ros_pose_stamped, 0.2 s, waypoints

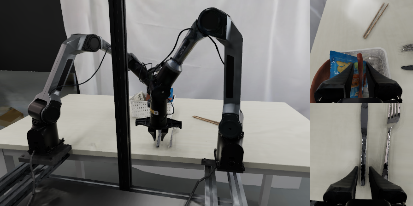R 133 -66 30, 35 5 -93, 6 -100 -3, 21. L 424 -48 120, 18 -68 -72, -96 4 -28, 23. Camera -616 -167 413, 94 14 -31, 15 -99 0
right_pose: {position: {x: 0.1334, y: -0.0661, z: 0.0301}, orientation: {x: -0.983, y: -0.025, z: -0.180, w: 0.019}}
right_gripper: {position: 0.0208}
left_pose: {position: {x: 0.4237, y: -0.0482, z: 0.1198}, orientation: {x: 0.602, y: -0.704, z: 0.340, w: 0.163}}
left_gripper: {position: 0.0230}

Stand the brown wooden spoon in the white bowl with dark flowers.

right_pose: {position: {x: 0.1307, y: -0.0688, z: 0.0428}, orientation: {x: -0.983, y: -0.032, z: -0.181, w: 0.003}}
right_gripper: {position: 0.0207}
left_pose: {position: {x: 0.4238, y: -0.0482, z: 0.1197}, orientation: {x: 0.602, y: -0.704, z: 0.340, w: 0.163}}
